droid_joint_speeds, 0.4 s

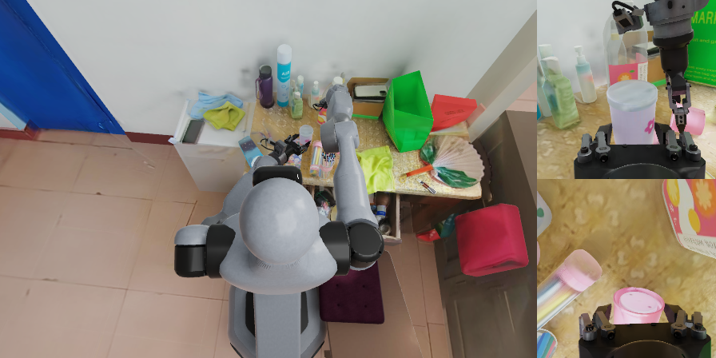R joints -153 -90 12 26 121 -42 -63, 627 -316 26, -11 -15 -98, 63 -78 5, 72. L joints 40 -84 8 -84 -14 26 4, 609 -155 106, 70 -63 -34, -67 -74 0, 59. Camera -189 12 1254, 46 1 -89, -3 -100 -2

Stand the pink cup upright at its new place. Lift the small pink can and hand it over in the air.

[0.16, 0.00, 0.05, 0.25, 0.08, 0.09, 0.14, 0.47, 0.00, 0.00, 0.00, 0.00, 0.00, 0.00, 0.00, 0.53]
